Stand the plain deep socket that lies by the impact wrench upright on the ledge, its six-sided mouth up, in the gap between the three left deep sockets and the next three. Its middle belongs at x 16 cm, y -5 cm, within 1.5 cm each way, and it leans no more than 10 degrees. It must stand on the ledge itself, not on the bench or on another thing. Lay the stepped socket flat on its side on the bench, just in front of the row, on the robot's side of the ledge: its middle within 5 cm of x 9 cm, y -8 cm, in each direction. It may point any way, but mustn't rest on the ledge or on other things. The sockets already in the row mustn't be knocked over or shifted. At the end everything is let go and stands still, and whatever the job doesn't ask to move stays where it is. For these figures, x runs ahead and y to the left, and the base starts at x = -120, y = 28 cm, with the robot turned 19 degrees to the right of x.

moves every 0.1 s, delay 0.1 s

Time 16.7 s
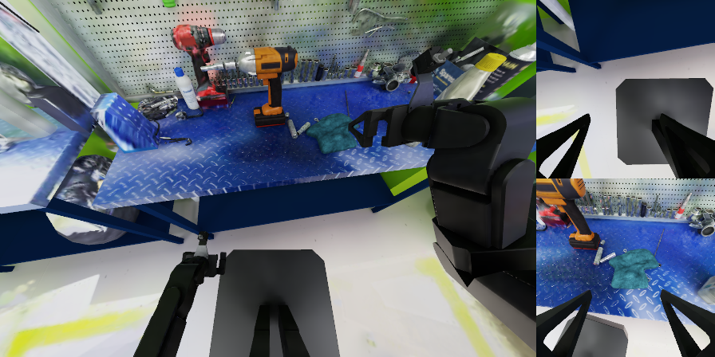C560 R556562323479560577597500526100e612585251 L442666257500595530600500499099e431591170

B520500503
B521500504
B521500504
B521500504
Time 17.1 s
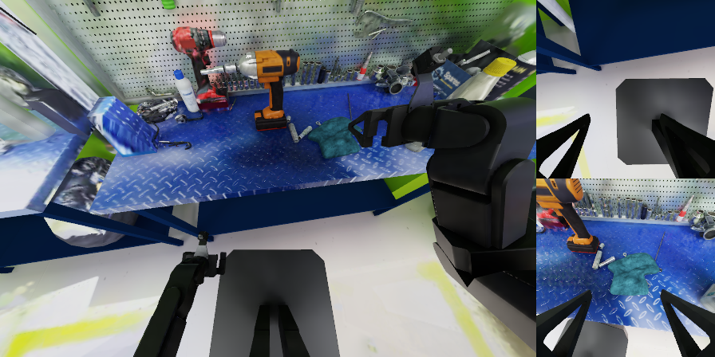C560 R556562323479560577597500526100e612585251 L442666257500595530600500499099e431591170

B521500504
B520499503
B520499503
B520499503
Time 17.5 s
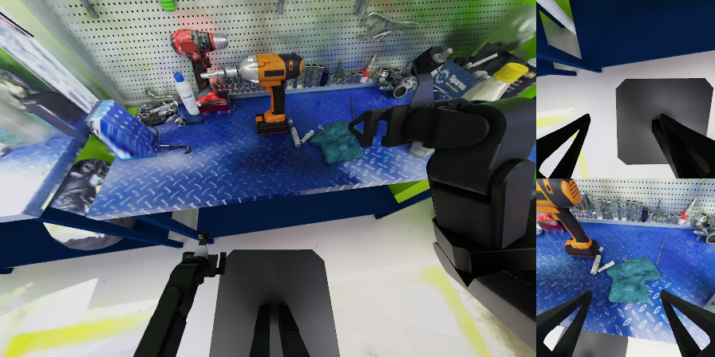C560 R556562323479560577597500526100e612585251 L442666257500595530600500499099e431591170

B520500503
B521500504
B521500504
B521500503
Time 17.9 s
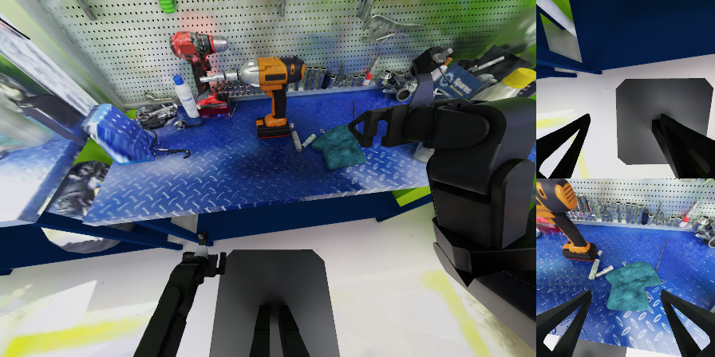C560 R556562323479560577597500526100e612585251 L442666257500595530600500499099e431591170

B520500503
B515500502
B510500501
B506501501
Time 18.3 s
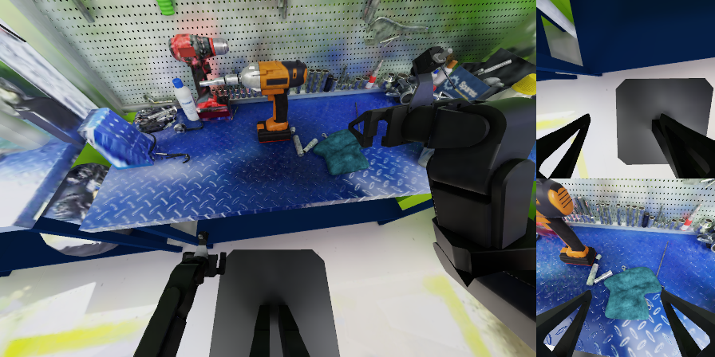C560 R556562323479560577597500526100e612585250 L442666257500595530600500499099e431591170

hold
hold
hold
hold
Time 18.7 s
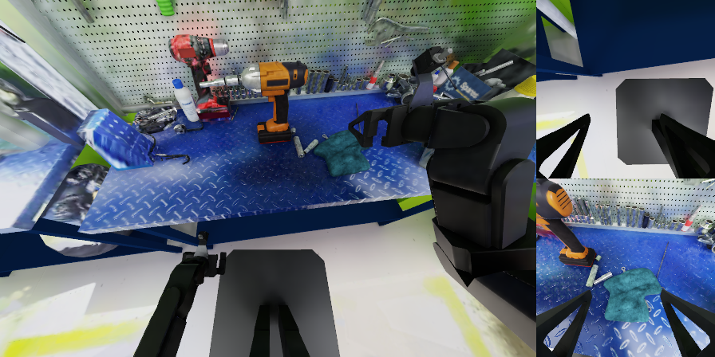C560 R556562323479560577597500526100e612584253 L442666257500595530600500499099e431591170

hold
R494505503498507502460
R489511506495514504460
R479514507493512504460e527422569
R486515507493512498466e520393584
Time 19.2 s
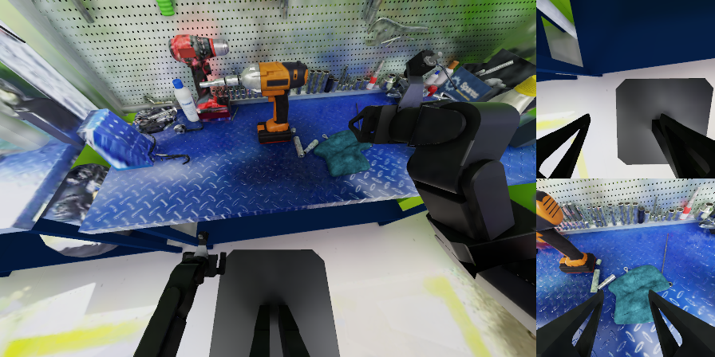C560 R552564325486563576599511510048e614574264 L442666257500595530600500499099e431591170

R487535508493514499481e493428569
R491530505495510498495e486461541
R494508501495503496500 Le501496502
R492513504496505502500 L500500497e502498508
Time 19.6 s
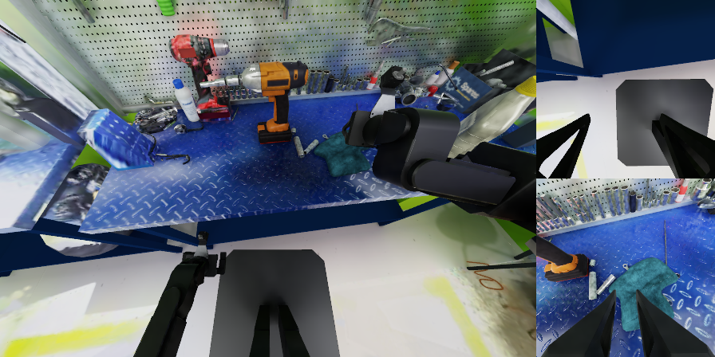C560 R549574326496569572599511495029e615554282 L442668257500595531600500500099e431591171

R493502508500504501500e489503504 L501496500
R494513500497503501500 L501495504e502497510
R497503498e495499498 L502496502
R499493501 L502494501e502495510
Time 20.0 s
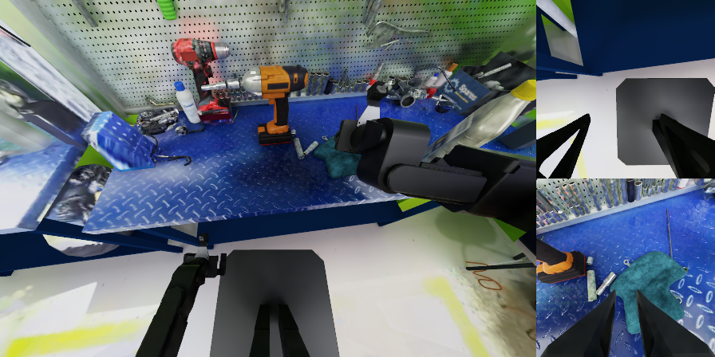C560 R547578327498569572599512492029e612556284 L442669256500595530600500500099e432592171

R499495501500501500500 L502496502e502494511
R498496500 L501498502e502493512
R499495498e497493497 L501497500e502490511
R497489498e497490498 L502492501e502488509
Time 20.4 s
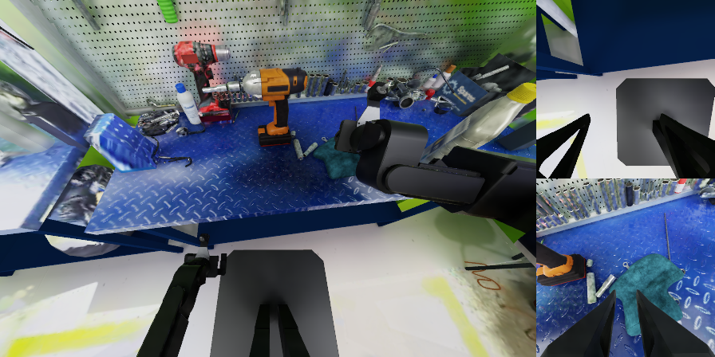C560 R548579328499569573599511491029e612557284 L441672256500595530600500500099e432592172

R498486499e497489498 L503491502e502487508
R498486500e497488499 L503492502e502486508
R498484500e498483503 L503492502e501488505
R492511502496506503500e484511496 L502492501e502492511
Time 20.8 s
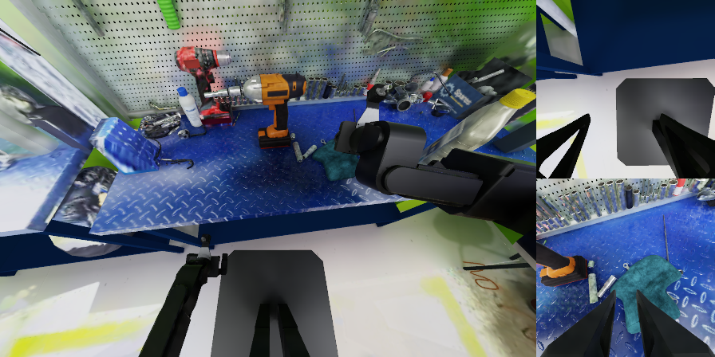C560 R548580327499570571599512490029e611560283 L442675256500595530600500500099e432593173

R492512504498507502500e483514495 L501493500e502491511
R492514498495504501500e486509495 L500494500e502492512
R500494500e497492497 L500494500e502491510
R502485502e500487498 L501492501e502490509
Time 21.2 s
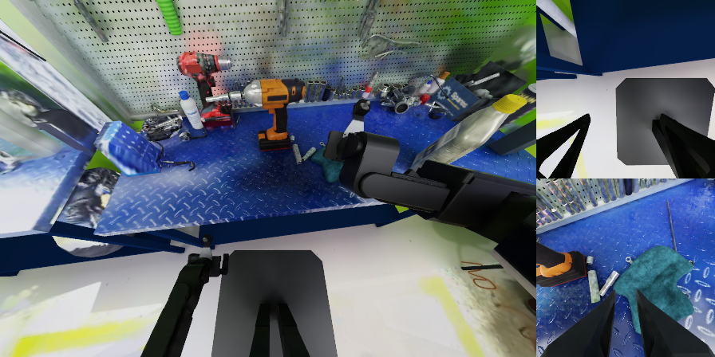C560 R545588328501571570598513485029e607566282 L442678256500595530600500500099e432594174

R502486500e500487497 L501493501e501490509
R502486501e499487498 L501493500e501489507
R501487500e499488497 L500494499e501488506
R501486500 L500494500e501489503
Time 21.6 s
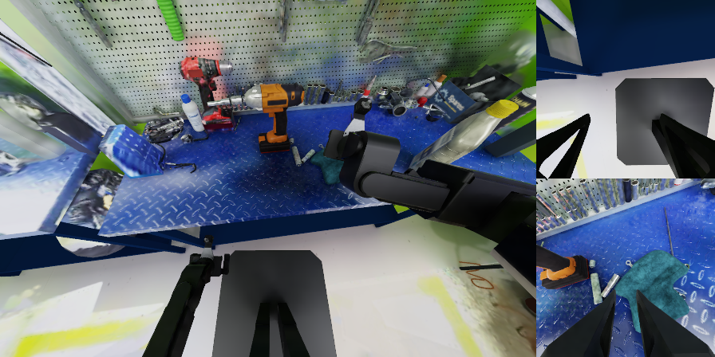C560 R545587328501571570598514485029e607567281 L442681256500595530600500500099e432595175

R495513502497507502500e485511493 L500494501e502494512
R495514503497507502500 L500494501
R493511498495504502500 L500495500e501493510
R499494500 L500498501e501493510
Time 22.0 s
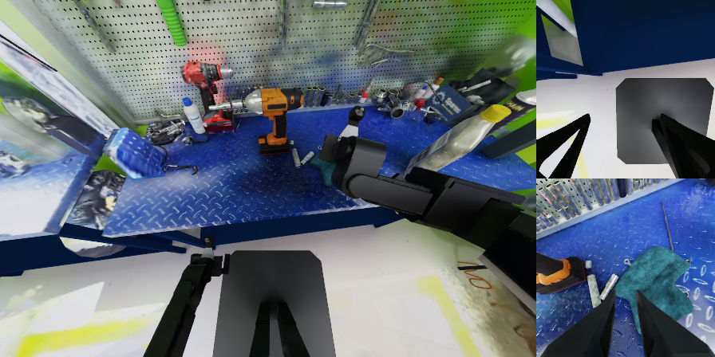C560 R544593329504573569597514480029e604571280 L442682257500595530600500500099e432596176

R500489500 L500498499e501491510
R501487499 L500494499e501488507
R500485499 L501494499e501488503
R495511502497508502500 L501494499e502494512
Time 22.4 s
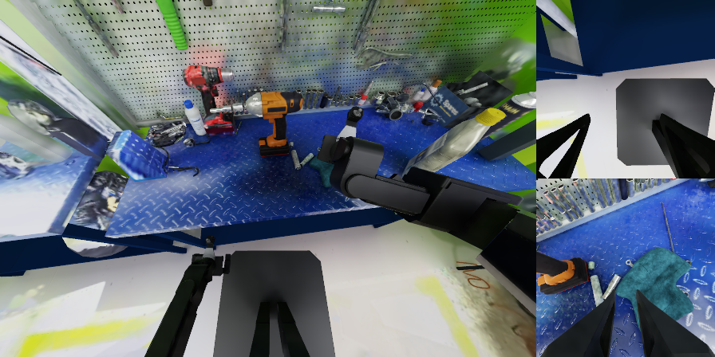C560 R544593329504573568597514479029e603573280 L442686257500595530600500500099e432597178

R495511503498508502500e483512490 L501494500
R493509497495504502500 L500495500e501493510
R499490499 L500497500e501492509
R502485501 L500497499e501491508
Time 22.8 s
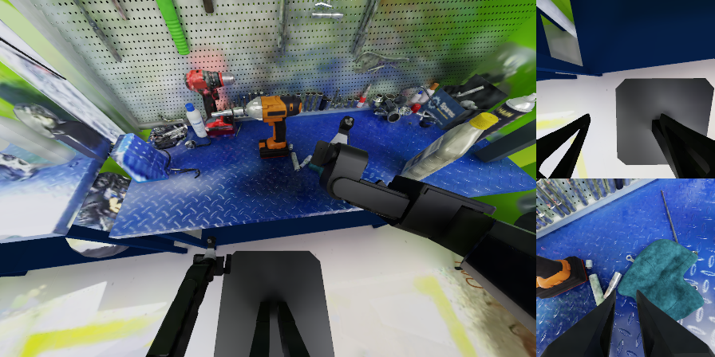C560 R542600329506575566595515473029e599578278 L442688257500595530600500500099e433597179

R502485501 L500496499
R502485501 L500496499
R496507504498507502500 L500496500
R496507505498507502500 L500497500
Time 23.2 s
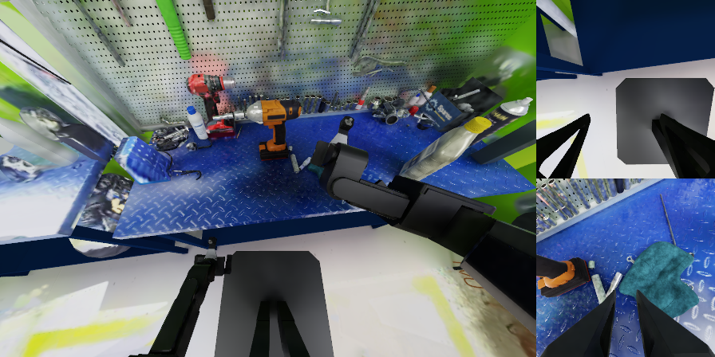C560 R543600331509574566594516470029e598579277 L442691256500596530600500500099e433598181

R494507499497504501500 L500498501e501494509
R498496497 Le502493509
R500491497 L500498500
R495510501496507502500 L500496499
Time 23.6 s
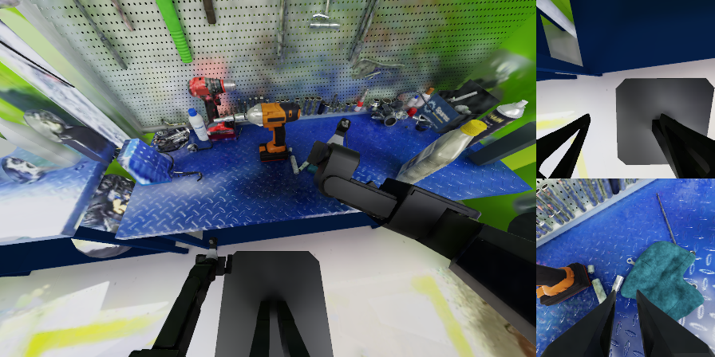C560 R541603331509576564593516467029e594583276 L442694257500595530600500500099e433599182

R494510501496507502500 L499496499
R492507498496504502500 L499498500e500493508
R499494498 Le500492508
R501490498 L499496499
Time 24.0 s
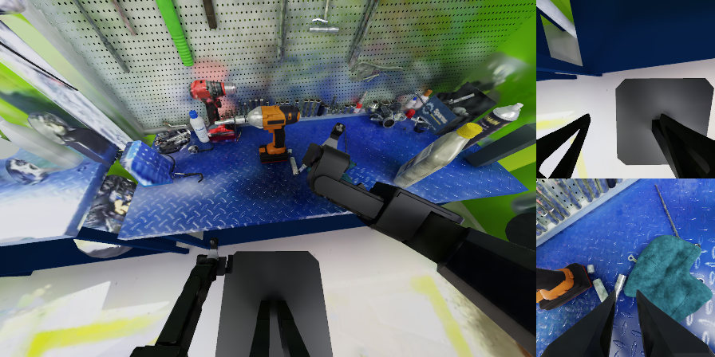C560 R539608331511578562591517462029e590587274 L442696257500595530600500500099e433600183

R496507501497508502500 L499496499
R496507502497508502500 L499496500
R491508496495504503500e486499496 L499498501e501493508
R498495497e495499492
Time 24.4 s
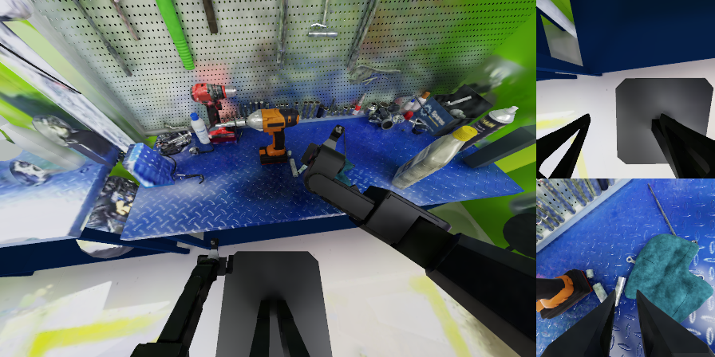C560 R537612332513580559587519455029e583593269 L442698257500595530600500500099e433600184

R497497502497507500500 L500497499
R491508503494516505500 L500497499
R475532491487518514500e404539453
R485527498490514507500e438514480
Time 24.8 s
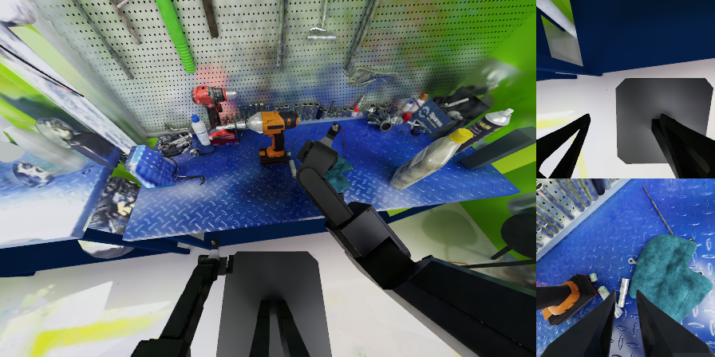C560 R532614333516583553581520445029e566604258 L442699257500596530600500500099e433601185

R502515504495512502500
R500514502496506501500
R498510501498503501500e484501494
R497508501e484502493
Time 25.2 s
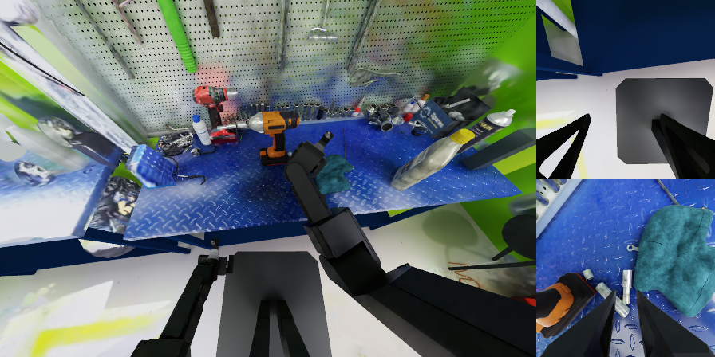C560 R534618335522585548574517436029e553606254 L442699257500595530600500500099e433601185

R494511497497502503500
R498514496497502501500
R499515496497502501500
R497512495497501501500
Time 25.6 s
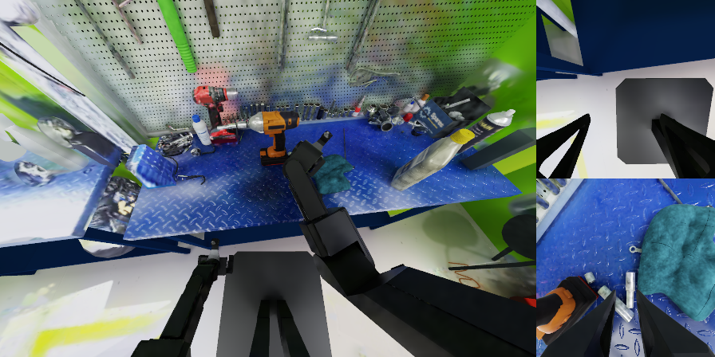C560 R533620336521585548573518434029e550606254 L442699256500595530600500500099e433601185

R497509495
R498507495
R498506495
R498506495
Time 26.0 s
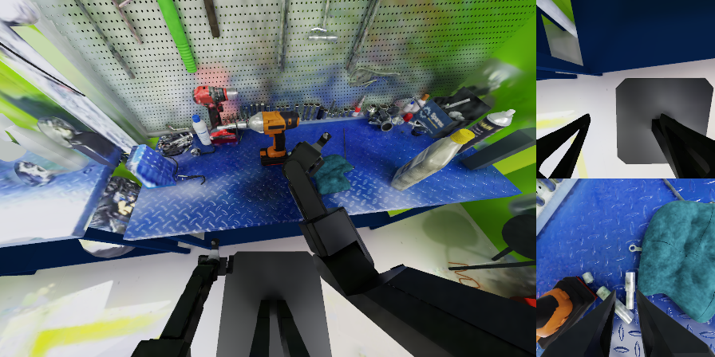C560 R533621336522585547573518434029e550607254 L442699256500595530600500500099e433601185

R498506495
R498505496
R499502498
hold
